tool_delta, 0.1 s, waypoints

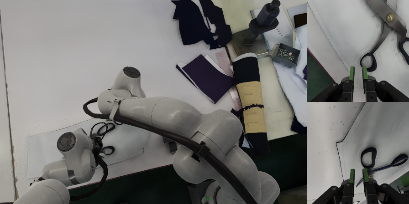R -217 1198 272, -40 86 -32, 44 -12 -89, 19. L -238 1198 95, 15 99 -5, 11 3 99, 19. Camera 1267, 0 96 28, 100 0 0

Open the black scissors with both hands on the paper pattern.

R505525468498499501499 L508496465497500499501
